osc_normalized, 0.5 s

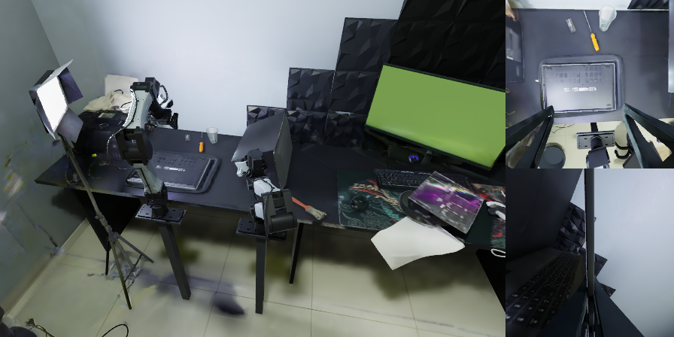R 284 -158 201, 99 11 -6, 0 47 88, 6. L 273 269 297, 43 -3 -90, -1 -100 2, 98. Camera -744 -327 959, 76 14 -64, 18 -98 0

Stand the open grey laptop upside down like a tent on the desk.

[0.012, 0.202, -0.113, -0.069, 0.058, 0.079, 1.00, 0.000, 0.000, 0.000, 0.000, 0.000, 0.000, -1.00]
